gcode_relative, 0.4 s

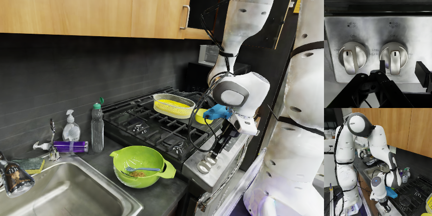R 228 -159 71, 22 1 -97, 4 -100 -1, 51. Camera 17 528 522, 55 -74 -38, -77 -63 11

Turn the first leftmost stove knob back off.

G91 G1 X20.9 Y-13.9 Z31.9 A-0.3 B0.0 C0.0 S49.9
